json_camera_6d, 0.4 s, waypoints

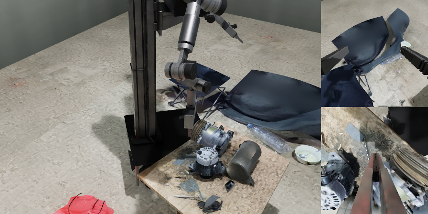R 148 138 1823, 0 82 57, 18 -56 81, 0. L 540 -472 2454, 71 47 52, 20 57 -79, 92. Base. Camera 1281, 0 -83 -56
{"right": {"position": [0.148, 0.138, 1.823], "rotation": [-0.984, -0.099, 0.150, 0.180, -0.557, 0.811], "gripper": 0.000}, "left": {"position": [0.540, -0.472, 2.454], "rotation": [0.670, -0.671, -0.316, 0.201, 0.574, -0.794], "gripper": 0.092}, "base": [0.000, 0.000, 0.000]}

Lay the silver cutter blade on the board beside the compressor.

{"right": {"position": [0.135, 0.183, 1.828], "rotation": [-0.983, 0.077, 0.169, 0.097, -0.562, 0.821], "gripper": 0.036}, "left": {"position": [0.540, -0.472, 2.454], "rotation": [0.670, -0.672, -0.316, 0.201, 0.574, -0.794], "gripper": 0.092}, "base": [0.000, 0.000, 0.001]}
